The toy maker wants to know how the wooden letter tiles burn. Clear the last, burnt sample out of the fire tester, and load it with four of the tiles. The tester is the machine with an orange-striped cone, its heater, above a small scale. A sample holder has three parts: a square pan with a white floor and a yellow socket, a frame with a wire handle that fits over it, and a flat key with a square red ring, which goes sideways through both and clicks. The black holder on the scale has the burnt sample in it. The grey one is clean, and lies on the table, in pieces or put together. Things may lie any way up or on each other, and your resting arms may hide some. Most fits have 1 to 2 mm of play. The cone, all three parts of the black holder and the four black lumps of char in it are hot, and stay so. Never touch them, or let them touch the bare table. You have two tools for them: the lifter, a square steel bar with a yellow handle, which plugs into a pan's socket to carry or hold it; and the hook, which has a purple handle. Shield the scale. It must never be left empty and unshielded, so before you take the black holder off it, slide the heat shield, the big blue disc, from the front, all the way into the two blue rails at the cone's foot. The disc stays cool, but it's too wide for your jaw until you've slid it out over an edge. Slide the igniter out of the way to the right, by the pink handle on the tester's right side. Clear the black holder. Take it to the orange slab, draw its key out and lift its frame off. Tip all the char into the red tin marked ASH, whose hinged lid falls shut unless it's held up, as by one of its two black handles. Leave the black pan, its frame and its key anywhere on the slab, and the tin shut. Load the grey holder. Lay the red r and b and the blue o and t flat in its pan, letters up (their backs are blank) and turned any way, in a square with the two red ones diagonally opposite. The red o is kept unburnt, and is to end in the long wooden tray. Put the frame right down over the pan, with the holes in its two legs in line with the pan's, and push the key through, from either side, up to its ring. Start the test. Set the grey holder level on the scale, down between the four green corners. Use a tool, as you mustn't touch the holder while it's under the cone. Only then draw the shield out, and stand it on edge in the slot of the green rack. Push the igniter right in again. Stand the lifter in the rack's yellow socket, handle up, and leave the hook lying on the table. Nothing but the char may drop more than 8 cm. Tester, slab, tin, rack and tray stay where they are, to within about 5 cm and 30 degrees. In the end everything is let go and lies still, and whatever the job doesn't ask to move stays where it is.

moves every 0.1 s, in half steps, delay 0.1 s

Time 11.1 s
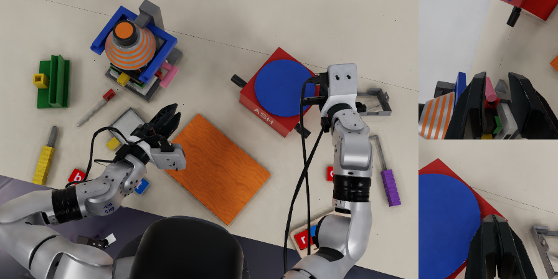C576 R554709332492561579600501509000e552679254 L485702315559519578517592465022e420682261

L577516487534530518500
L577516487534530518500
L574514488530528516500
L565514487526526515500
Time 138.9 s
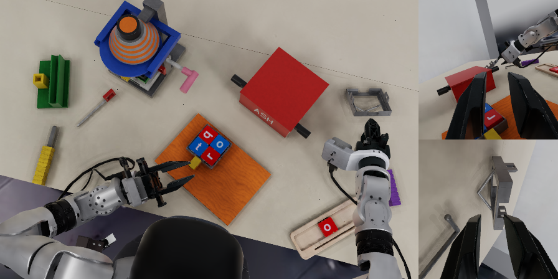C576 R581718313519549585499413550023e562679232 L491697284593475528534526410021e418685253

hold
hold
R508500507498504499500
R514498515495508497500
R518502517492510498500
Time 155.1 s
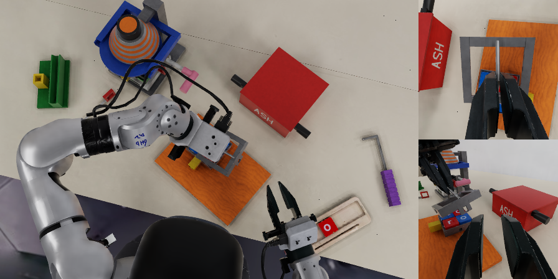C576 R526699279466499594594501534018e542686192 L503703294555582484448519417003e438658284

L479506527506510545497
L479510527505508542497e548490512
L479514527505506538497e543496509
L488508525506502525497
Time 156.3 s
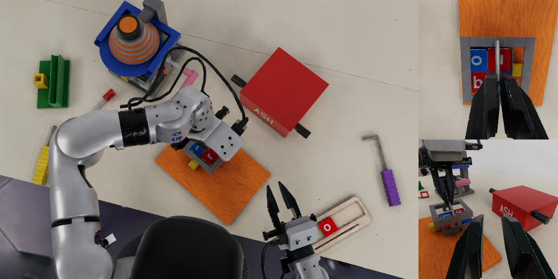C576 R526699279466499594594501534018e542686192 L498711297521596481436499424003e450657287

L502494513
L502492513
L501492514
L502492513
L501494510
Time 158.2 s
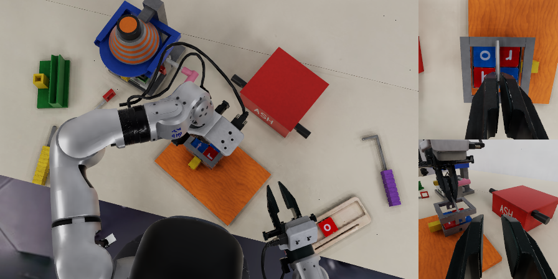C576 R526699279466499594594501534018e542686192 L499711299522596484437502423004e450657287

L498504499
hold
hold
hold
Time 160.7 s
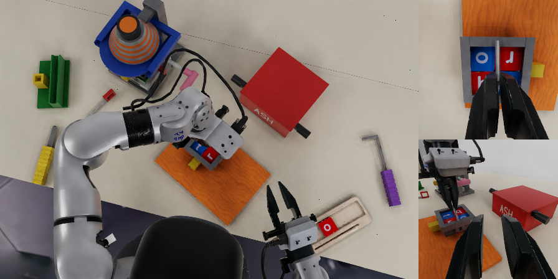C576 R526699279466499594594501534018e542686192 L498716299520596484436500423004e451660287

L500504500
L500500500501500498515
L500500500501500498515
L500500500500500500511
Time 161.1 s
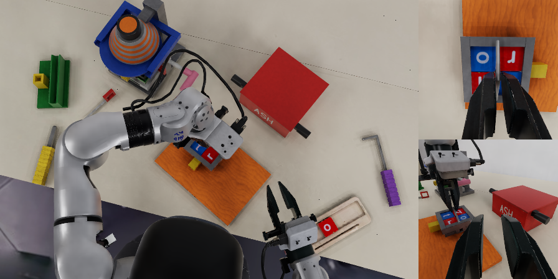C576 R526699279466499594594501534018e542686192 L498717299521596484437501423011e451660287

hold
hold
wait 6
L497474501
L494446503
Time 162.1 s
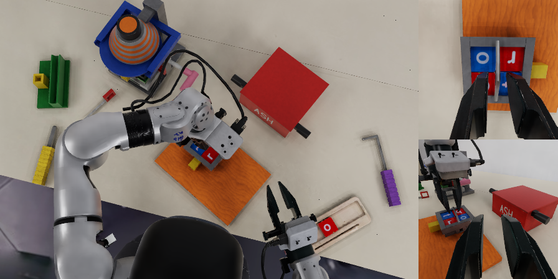C576 R526699279466499594594501534018e542686192 L498717299521597484437501423017e451660287

L476438505500488500500
L462446505498476499500
L447472504497466498509
L442490503497462498509
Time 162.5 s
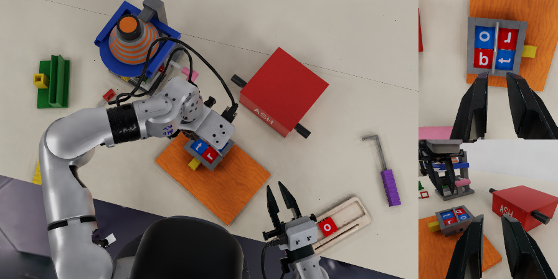C576 R526699279466499594594501534018e542686192 L493708302521597489444502417019e446655286

L440502504497458498505
L440506504497456498500
L440506504497456498500
L439506506497456498500
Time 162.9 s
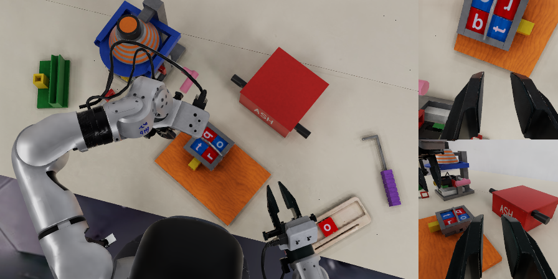C576 R526699279466499594594501534018e542686192 L481707305524597494468502405026e436654283

L440506507498456496500
L439508508498456496500
L439506508498456496500
L441506509498456499500
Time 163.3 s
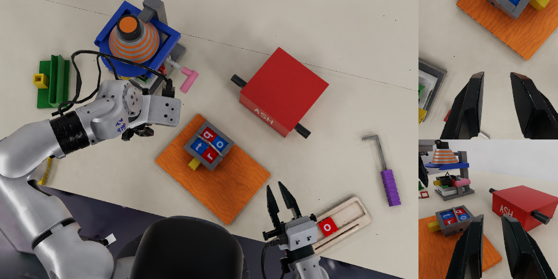C576 R526699279466499594594501534018e542686192 L469709307525597501495502400026e429654279

L438506510498456499500
L436506511498456499500
L433506512499454497500
L435506513499454497500
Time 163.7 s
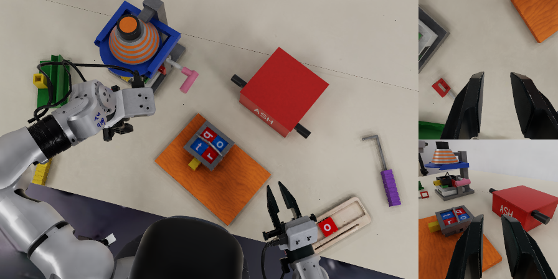C576 R526699279466499594594501534018e542686192 L458710310524597507521502402026e423653275

L435506513499454497500
L435504513499454497500
L433506512498454499500e484510484
L432506513498454499500e488510486
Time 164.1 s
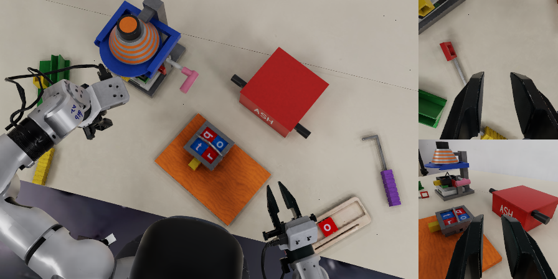C576 R526699279466499594594501534018e542686192 L446711312522597513546502411026e420653271

L433504516500454500500
L440500516501460498500
L449504507499466497500
L467516504498478499500
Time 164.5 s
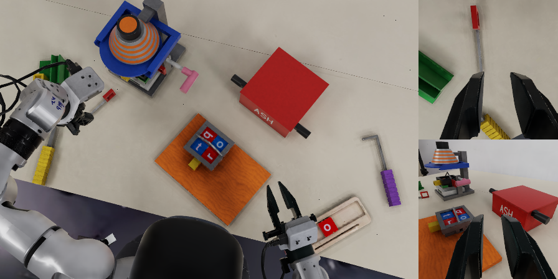C576 R526699279466499594594501534018e542686192 L436712315518597518567502425026e419655270

L482522503500488500500
L490526501500492500500
L493522500
L494520499
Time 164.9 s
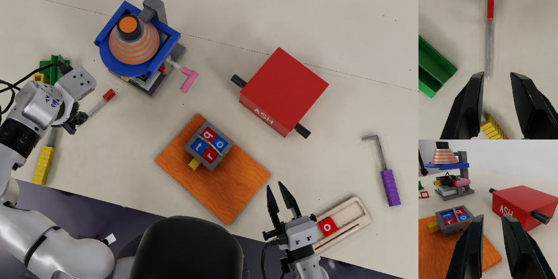C576 R526699279466499594594501534018e542686192 L433715316516597519572502430026e419656270

L494518499
L492518498498494499500
L494518499
L492514498
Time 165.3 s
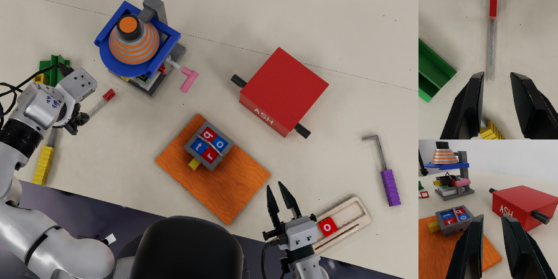C576 R526699279466499594594501534018e542686192 L433718317516597520573502431026e419658270

L495508497
L495504497
L496504495
L494504494
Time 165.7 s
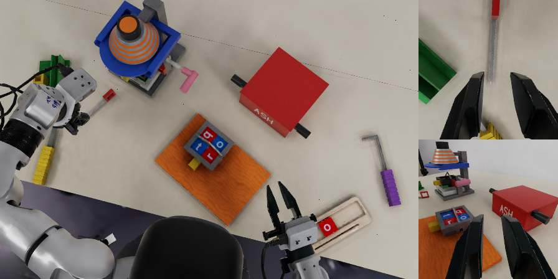C576 R526699279466499594594501534018e542686192 L432719317517597520573501432026e419659270

L494504494
L496502495
hold
hold
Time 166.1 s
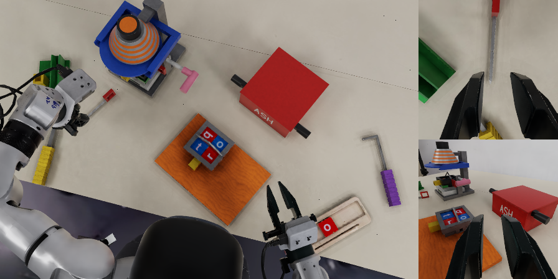C576 R526699279466499594594501534018e542686192 L432719316517597520574501433026e419659270

hold
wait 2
L501512503
L500522504500502500500
L499530509500504500500
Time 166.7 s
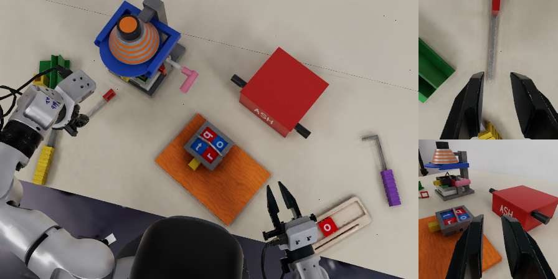C576 R526699279466499594594501534018e542686192 L432720316517597519574500433026e419659270

L498530508502506501500
L495530509501506503500
L496532507501506503500
L497520505
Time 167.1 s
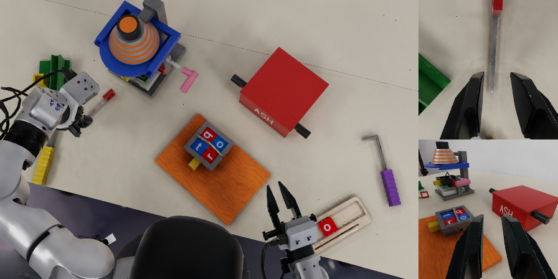C576 R526699279466499594594501534018e542686192 L433726317518596519572500431026e420662271

L495510504
L496502502501502503474
L497502501499500502474
L500500500499502502487
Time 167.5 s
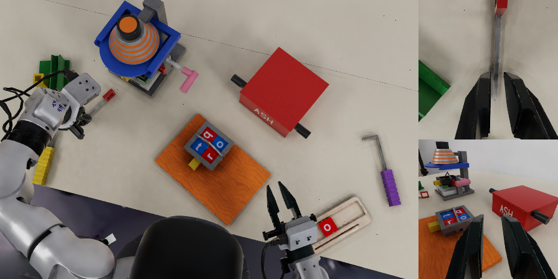C576 R526699279466499594594501534018e542686192 L432727318518596519572500431008e421664272

hold
hold
hold
L500488500
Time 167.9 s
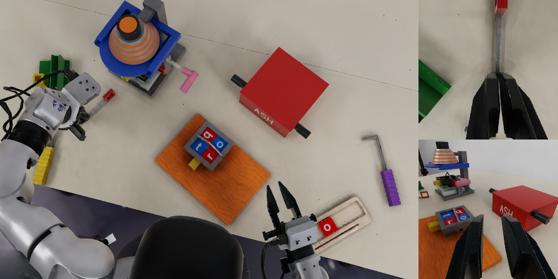C576 R526699279466499594594501534018e542686192 L432727318518597519571501430003e421663272

L500476500
L500466500
L500464500
L503476499
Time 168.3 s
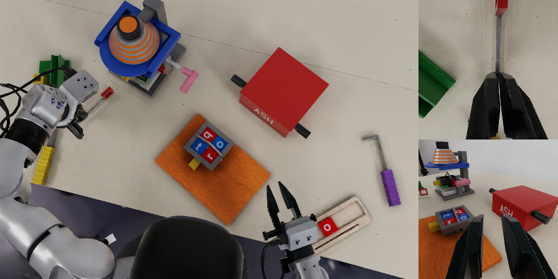C576 R526699279466499594594501534018e542686192 L432724318517597519571501430003e421662272

L503488499
L502496501
L501496503
L501496503
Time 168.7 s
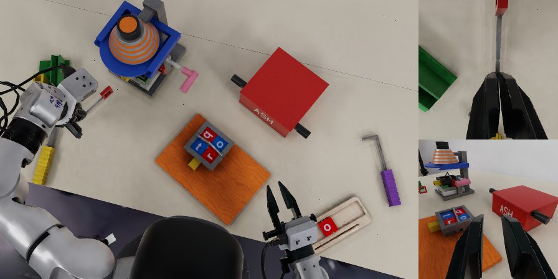C576 R526699279466499594594501534018e542686192 L432722318517597518571501430003e420660272

L501496503
L501496503
L502496501
L502498501
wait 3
R495500504497486494507 L528488488500512500498
R489500507491472488507 L551476477500524500498
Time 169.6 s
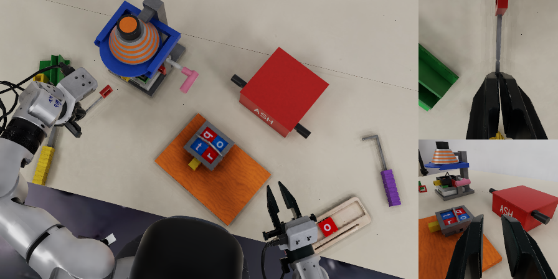C576 R525699279465499594594501535019e543686192 L432721318517597519571501429003e420660272

R493500508492476490500 L545478478500522500498
R495500509491478492500 L551478477500522500498
R492498509490472489500 L559474474500526500498
R495500509490478489500 L551476477500522500498
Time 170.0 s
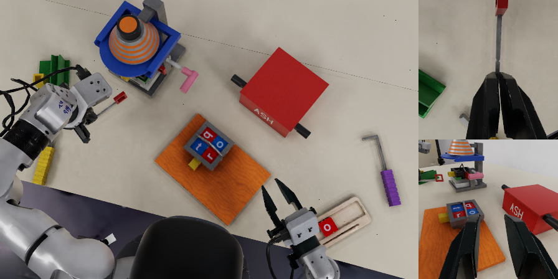C576 R523699280450507586587497550024e549683196 L441717314519597517560502420003e419657271

R498500508489478491500 L550478474498524499498
R495500509488474488500 L557476471498526499498
R497498510492476490500 L549478476500522500498
R498500511491478492500 L551482472500524500498
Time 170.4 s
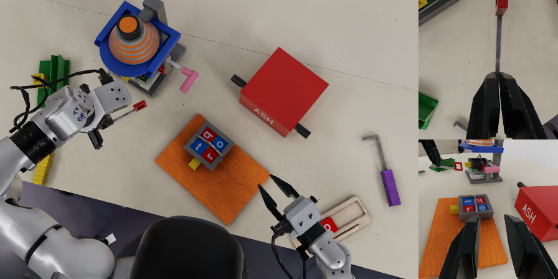C576 R521700281437516576576495564024e555680201 L450712310522596514547502412003e420655272

R498498511490476489500 L562484469498530499498
R498500511490478489500 L558484472500528500498
R498502508488476488500 L558488469499528502498
R497500510488474488500 L562492465497530501498
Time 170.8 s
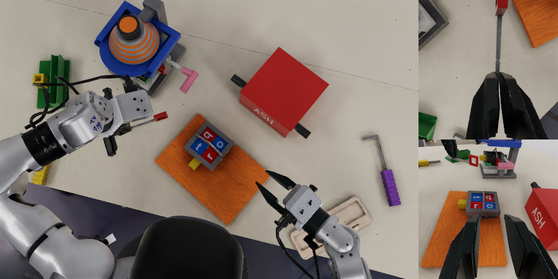C576 R519699282427524564565494576024e559677208 L460709306525596511532503405003e422655274

R498500511490478489500 L554492471499526502498
R498502511489478491500 L552496470499526502498
R497502510488474488500 L560498466499530502498
R499500509490478489500 L551500472499524502498
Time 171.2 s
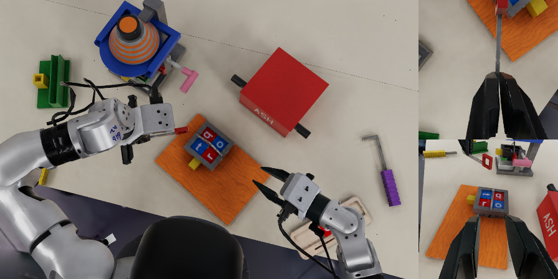C576 R518699283419532550551495586024e562676215 L471707300526596506515502401003e427656278

R500502507488478488500 L551502472499526502498
R501502510488474486500 L559502470499530502498
R504500514492478486500 L550502474502526501498
R503506511489482487500 L542502476501522503498
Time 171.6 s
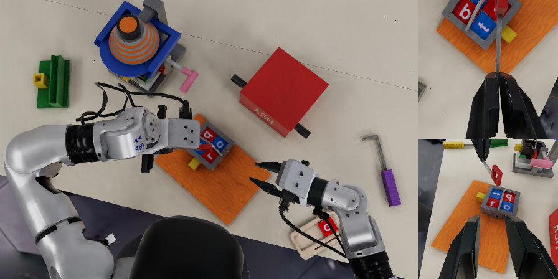C576 R516699284414540533535497594024e563675224 L482707295528596501497502400003e434657282

R501504510490482489500 L541502478501520503498e538490515
R500498512493482489500 L545502478499522502498e539486516
R503500511493486491500 L534504481497516501498
R496504511497494494500 L520506486497510501498
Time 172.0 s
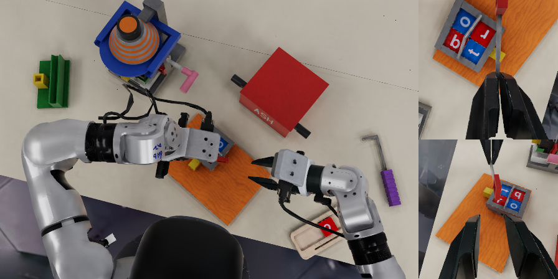C576 R515700284414547519522501598024e563675230 L489706291527596499484503401003e440656285

R490504513 L509502493
R488504512502500497500 L504500498
R487498513
R489498514
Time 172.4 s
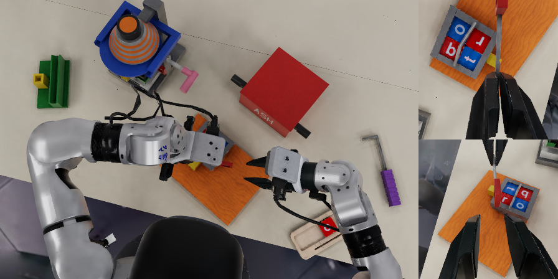C576 R513702284414549514519504598024e563676233 L490707290526596497482502402003e442655286

R489498514505498499500 L504500498e503484499
R489498514 Le500482500
R494496515 L499502497
R501494514 L498504499
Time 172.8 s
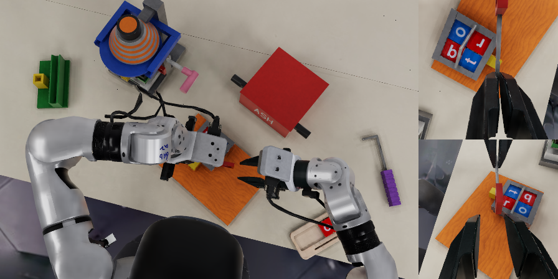C576 R510704284414549513516503599024e562678235 L491706290526596497481503402003e442654286

R504490514
R504490514
R504488514
R504490509
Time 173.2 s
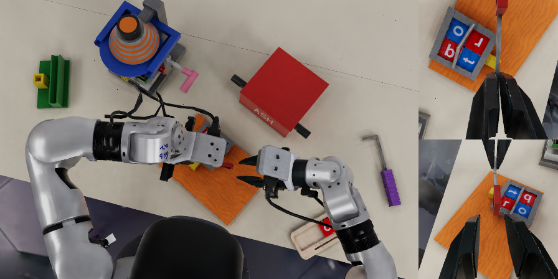C576 R510704285414549513516503599024e562678235 L490707290526596497481502402003e442654286

R503494506
R502496504
hold
hold
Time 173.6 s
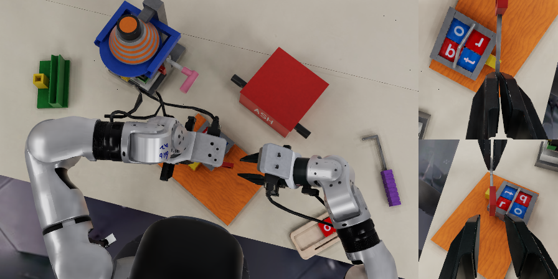C576 R510703286414549514517502598024e562678235 L491707290526596497481502402003e442653286

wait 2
R489506503499502497500
R481512505500504496500
R478514501
R479514499
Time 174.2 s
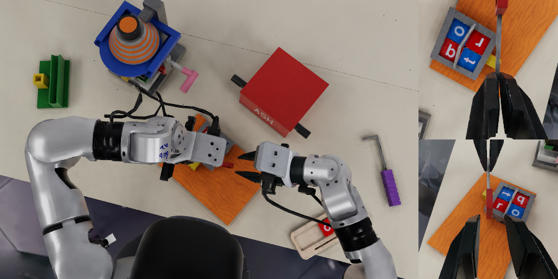C576 R509703287415550516519501598024e561678236 L491707290526596497481502402003e442653286

R482512499499500497500
R482512499
R488508497
R487508499
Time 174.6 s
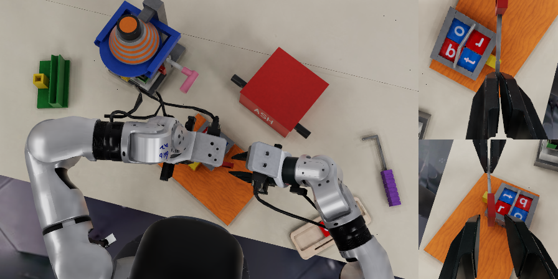C576 R506705287416551517520501598024e560679237 L491707290526596497481502402003e442653286

R486508501
R482510499
R488510497
R493506496
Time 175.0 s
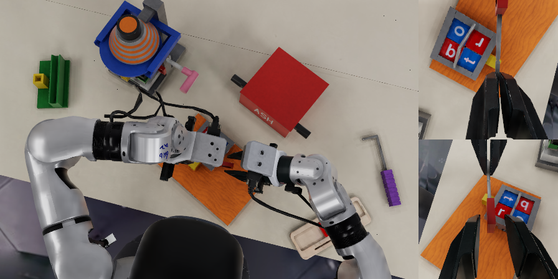C576 R504706288416551517520501598024e560680238 L491707290526596497481502402003e442653286

R495504497
R495502497
R495502497
R496502495500500500476
R498502496500500500476
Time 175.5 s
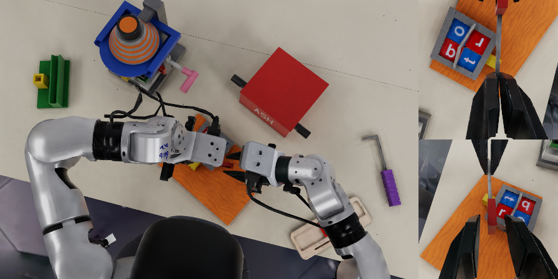C576 R504706288416551517520501598018e559681238 L491707290526596497481502402003e442653286

R498502496500500500488
R499500497500500500494
R499500497498500499494
R500500500500500500494
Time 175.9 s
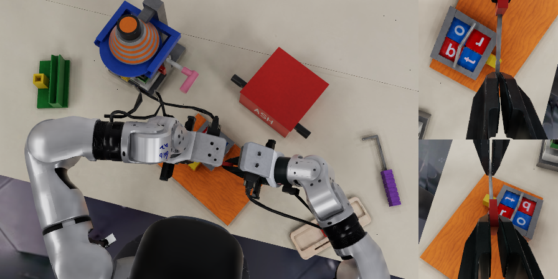C576 R503707287416551517520501598007e559681238 L490707290526596497481502402003e442653286

hold
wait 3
L501500498500500500520
L501500498500500500520
L501500498500500500514
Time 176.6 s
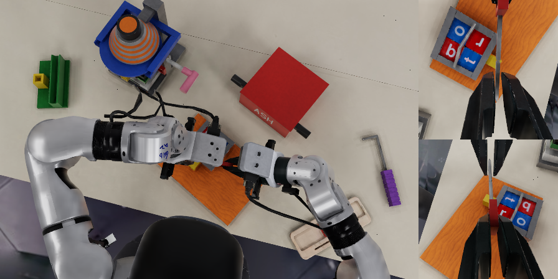C576 R503706287416551517520500598007e559681238 L491707290527596497481502402014e442653286

hold
hold
hold
hold
